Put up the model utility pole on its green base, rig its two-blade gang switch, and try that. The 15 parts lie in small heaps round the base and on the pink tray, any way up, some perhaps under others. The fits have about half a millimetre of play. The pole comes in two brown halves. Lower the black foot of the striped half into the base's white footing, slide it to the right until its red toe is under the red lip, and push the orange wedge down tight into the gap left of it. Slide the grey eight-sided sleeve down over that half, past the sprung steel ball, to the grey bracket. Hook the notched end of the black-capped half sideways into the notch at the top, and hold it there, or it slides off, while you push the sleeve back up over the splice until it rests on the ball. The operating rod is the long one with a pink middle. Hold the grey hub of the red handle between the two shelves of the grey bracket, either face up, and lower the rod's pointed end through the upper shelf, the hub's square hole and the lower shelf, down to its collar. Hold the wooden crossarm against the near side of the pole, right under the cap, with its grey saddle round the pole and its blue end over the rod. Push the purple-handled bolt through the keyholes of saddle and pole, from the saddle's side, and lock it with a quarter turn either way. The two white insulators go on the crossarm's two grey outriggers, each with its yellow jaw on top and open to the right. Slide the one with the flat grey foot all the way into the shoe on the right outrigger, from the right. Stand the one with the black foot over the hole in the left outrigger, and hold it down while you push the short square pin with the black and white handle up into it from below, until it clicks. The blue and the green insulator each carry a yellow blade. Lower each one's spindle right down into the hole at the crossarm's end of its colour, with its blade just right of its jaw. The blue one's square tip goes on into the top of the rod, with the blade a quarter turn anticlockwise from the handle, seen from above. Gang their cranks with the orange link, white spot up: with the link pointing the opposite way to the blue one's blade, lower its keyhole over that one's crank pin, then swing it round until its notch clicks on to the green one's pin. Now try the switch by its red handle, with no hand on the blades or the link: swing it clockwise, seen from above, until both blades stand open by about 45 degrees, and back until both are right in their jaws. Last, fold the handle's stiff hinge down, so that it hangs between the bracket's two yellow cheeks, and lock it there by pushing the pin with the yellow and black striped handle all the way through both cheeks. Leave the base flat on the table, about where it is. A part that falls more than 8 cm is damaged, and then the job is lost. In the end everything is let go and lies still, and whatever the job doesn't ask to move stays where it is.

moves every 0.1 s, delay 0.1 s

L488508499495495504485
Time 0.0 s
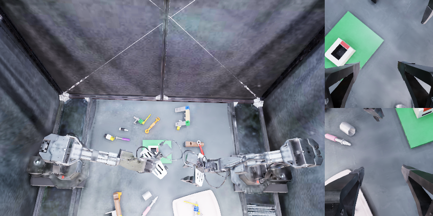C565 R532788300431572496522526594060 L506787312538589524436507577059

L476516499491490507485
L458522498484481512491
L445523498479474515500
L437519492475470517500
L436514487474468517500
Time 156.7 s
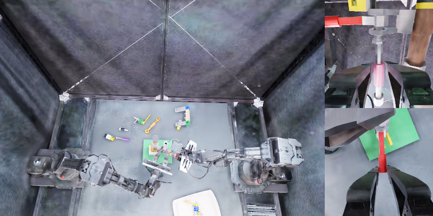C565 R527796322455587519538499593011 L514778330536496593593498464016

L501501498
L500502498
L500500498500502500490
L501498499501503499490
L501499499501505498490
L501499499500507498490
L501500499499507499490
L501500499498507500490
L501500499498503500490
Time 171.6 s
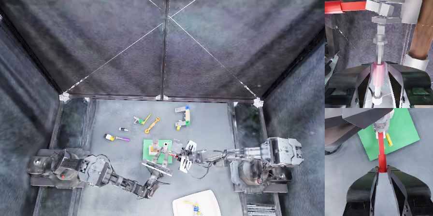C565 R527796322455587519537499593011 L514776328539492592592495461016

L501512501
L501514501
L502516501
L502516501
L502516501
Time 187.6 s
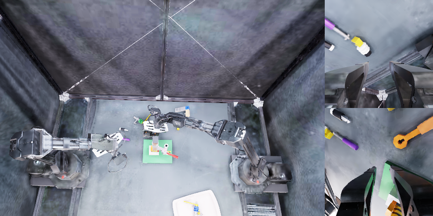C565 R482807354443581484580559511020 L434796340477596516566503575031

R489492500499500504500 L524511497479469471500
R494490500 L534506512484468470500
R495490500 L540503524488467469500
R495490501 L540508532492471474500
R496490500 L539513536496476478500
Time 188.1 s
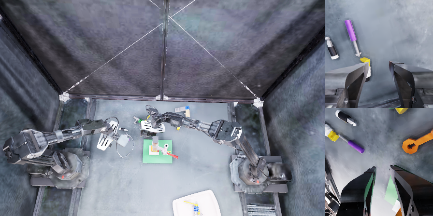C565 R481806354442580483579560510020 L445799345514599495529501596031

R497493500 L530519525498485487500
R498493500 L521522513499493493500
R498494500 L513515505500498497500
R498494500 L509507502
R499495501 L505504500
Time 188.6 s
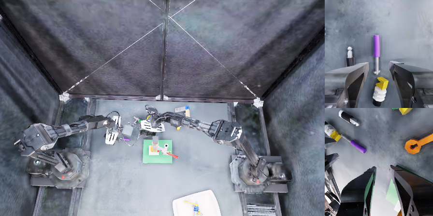C565 R480806354441579483579560510020 L452805352525597497517499599031

R500496500 L505504499
R499496500 L505503499
R500496500 L504503499
R500497500 L504502500
L503501500
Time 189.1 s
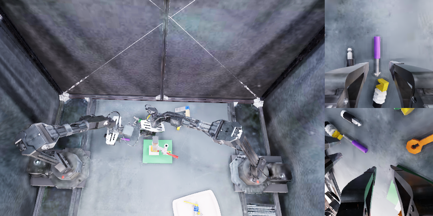C565 R480805354441579483579561511020 L452806351526597496516500599031

L502500501
L502499501
L502499501
hold
hold
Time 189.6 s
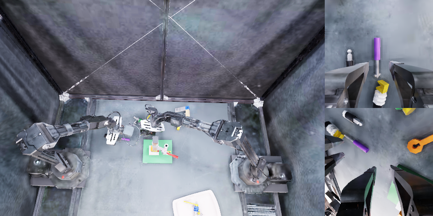C565 R480804354441579484578561511020 L453806351526597496517499599031

R501502500
R501502500
R501502500 L495497500498500497500
L489494500497501494500
L483491501496499489500
L479489500495498485500
L486495499496497485500
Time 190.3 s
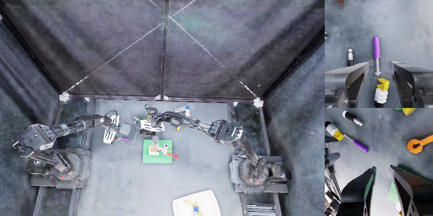C565 R480804354441579484578561511020 L450803352537592492521500598031

L494501498497496486500
L499506496498497492500
L500508496498497496500
L500510496498498499500
L500512495
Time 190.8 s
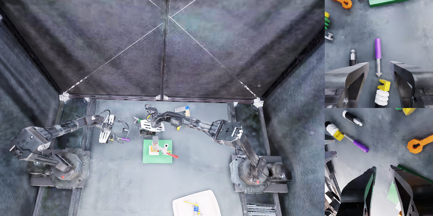C565 R480804354441579484578561511020 L451804353550586492519498598031

L499511495
L498508494
L496505494
L496504494
L496504494
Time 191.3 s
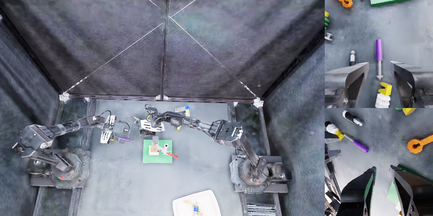C565 R480804354441579483578561511020 L451805353550586492518498598031

L496504494
L497503495
L498502497
L499501498
hold
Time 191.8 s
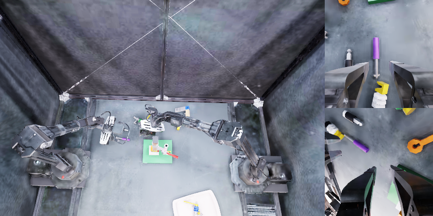C565 R480804354441579483578561511020 L450806351549587491518500598031

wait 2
L504508500
L508515499
L510518499
L510518500
L509516500
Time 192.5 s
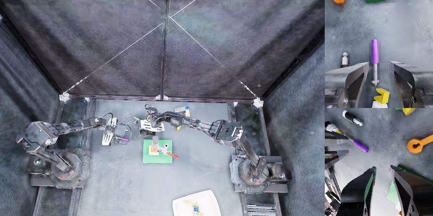C565 R480804354441579483578561511020 L453812350549587490519500598031

L508514501
L505507502
L503502502
L502500502
L502500502
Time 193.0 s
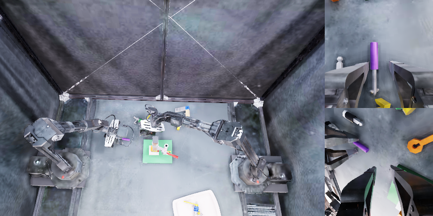C565 R480804354441579483578561511020 L455815350549587491518501598031

L501500502
L501500502
L501500502
L501500502
L501500502
L501500502
L501500502
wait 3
L500500502501500501469
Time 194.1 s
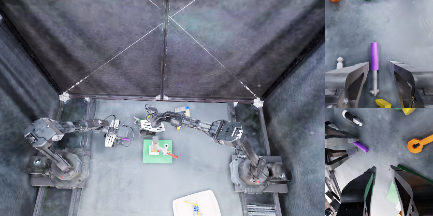C565 R480804354441579483578561511020 L455815350549587491518500598031

L500500502501500501469
L500500500500501500483
L501500498500501500490
L501500499500500500490
L501500499500500500490
L500490498499500500490
L500480497
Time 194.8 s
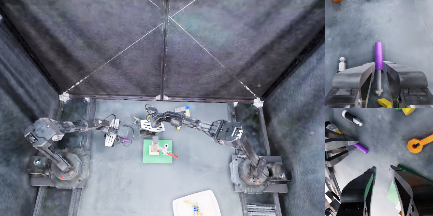C565 R480804354441579483578561511020 L455815350548587491518500598011

L501471499
L503466502
L503475503502501497490
L502486504502501498490
L502493504
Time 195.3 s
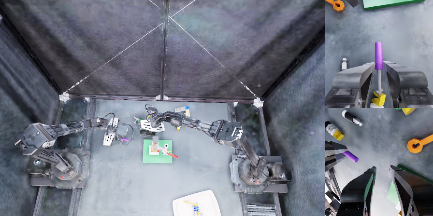C565 R480804354441579483578561511020 L455807349548587489519502598011

L502494505
L502494505
L502494505
L502495504
L501497503
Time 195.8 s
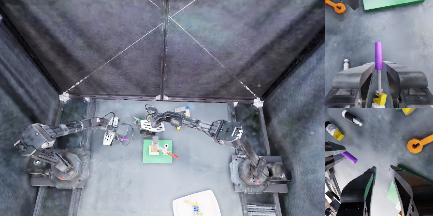C565 R480804354441579483578561511020 L455805350549587490519500598011

L500499502
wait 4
R511504501506499495510 L509494492501503496490
R523508503513499490510 L517489483501507492490
R540492515526499490506 L527479467502514486490
R552474525536497493500 L534472455503518482490
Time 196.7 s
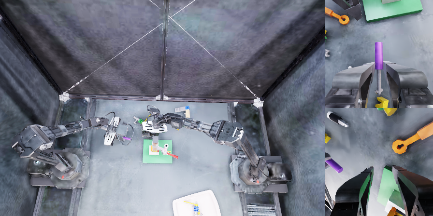C565 R491807356451587499585548521029 L463799345559580488528494596011

R557456526542492499500 L539471445502521480490
R559448521544487502500 L543474439500522479490
R555450496540477505500 L546485437498522482490
R550456472535469506500 L547496437496522485490
R546472452531463503500 L548508440495520489490
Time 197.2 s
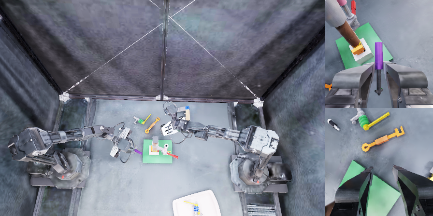C565 R513789359444577531573528563029 L481790323572563469553480583011

R544483442529462502500 L547516443495518492490
R541499437526461497500 L538521449496514495490
R539510433524461494500 L530522455497512496490
R534523433521461488500 L521518465498509497490
R530532433519461484500 L515513472498507498490
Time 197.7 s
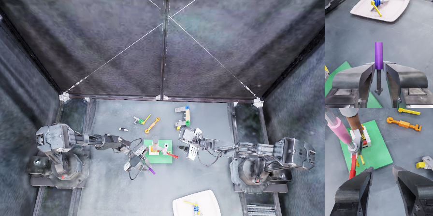C565 R532788328431570519515487598029 L498798302569554452567477570011

R525539436516463479500 L508506483498504499490
R522543438514464475500 L502503489
R520545444513468470500 L500502494
R518545448515471468500 L499502494
R503534468524479473500 L499502494
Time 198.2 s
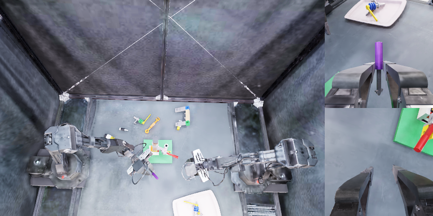C565 R541803305454589506459473587029 L500798300569553450568477570011

R489523486534484479500 L499501494
R465505497542490493500 L499501496
R447490498545492506500 L499501498
R435475487539492519500
R432467477533490527500
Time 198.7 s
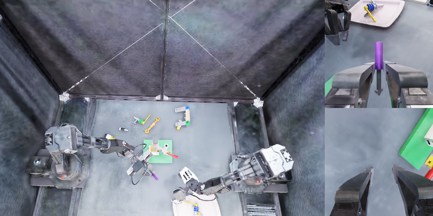C565 R527803300457576548446436554029 L499799299568553449569478569012

R441466470523488528500
R452469468517487526500
R465481480509491517500
R474493492505494510500
R484499500502497505500
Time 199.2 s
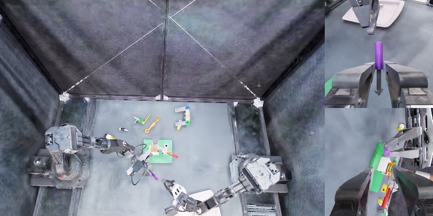C565 R507793289429546553464411529029 L499799299568553449569478569012

R491501503
R495501504
R497502503
R497502503
R498501503
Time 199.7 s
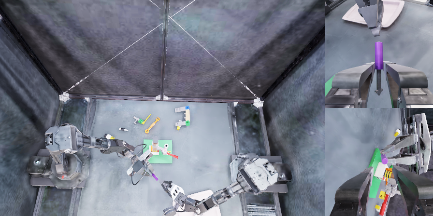C565 R506793290428545552465411528029 L499799299568553449569478569012

R498500502
hold
hold
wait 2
R496501505
R491503511500500499500
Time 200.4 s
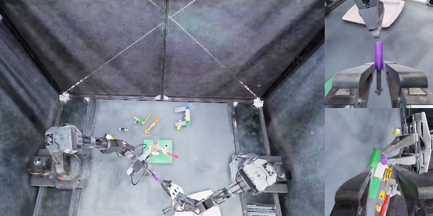C565 R505793290428545553466410528029 L499799299568553449569477569012

R488506513
R488507511
R489507508
R490507506
R493504503
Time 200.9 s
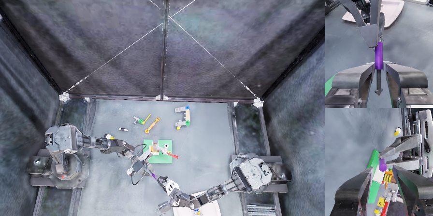C565 R500796295428545553465411529029 L499799299568553449569477569012

R497502501
hold
R500501498
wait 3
R500500499500500500471
R500500499500500499471
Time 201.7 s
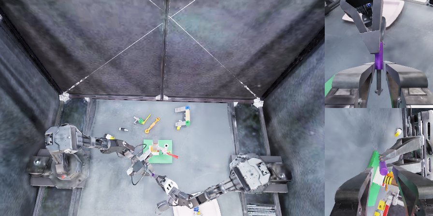C565 R499796296428545553465411529017 L499799299568553449569477569012

R500500499500500499484
R500500500500500500491
R500499499500500500491
R500500499500500500491
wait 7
L500501499500500500532
L500500500500500500532
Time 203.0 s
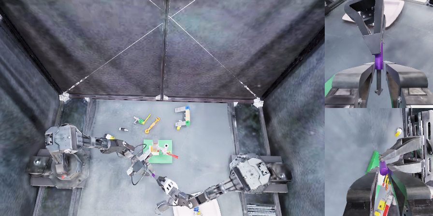C565 R499797296429546553465411529011 L500799299568553449569478569018

L500500500501500500524
L500500500501500500505
hold
hold
hold
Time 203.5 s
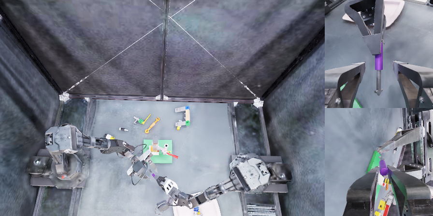C565 R500797296429546553464411529011 L500799299568553449569477569042

L494496504
L489491508
L482484515
L478478522
L470476527499496500500
L464476530498494502500
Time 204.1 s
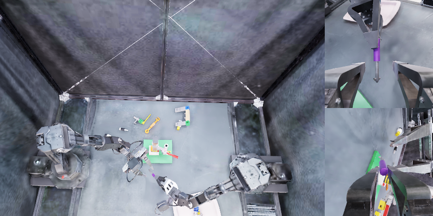C565 R500797296429546553464411529011 L492793304568553449569477569042

L462478543494483506500
L462480557491474510500
L485484569490470510500
L507489574490470509500
L530492574492475506500
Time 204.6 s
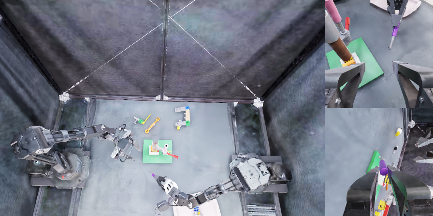C565 R499797296429546553465411529011 L481786328575558467542496591042

L542494573493478504500
L550499570494482502500
L554503568495484501500
L557509565496486500500
L559513562496487499500
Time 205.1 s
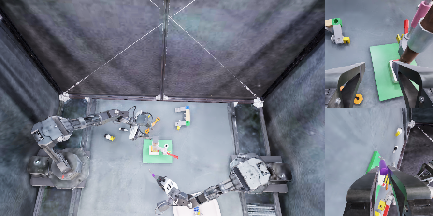C565 R499797296429546553465411529011 L501788355579559482517508598042

L560518555497490499500
L561522548497491498500
L556522535498494498500
L551521523499496498500
L540514511501498498500
